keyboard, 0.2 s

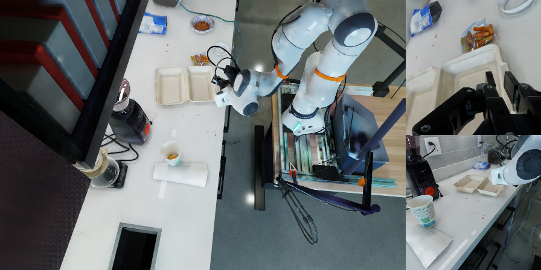R 60 1032 842, -36 44 82, 83 56 6, 20. Camera 1114, -1 89 45, 100 1 0

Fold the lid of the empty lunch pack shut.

> f4 w4 i1 q1 j1
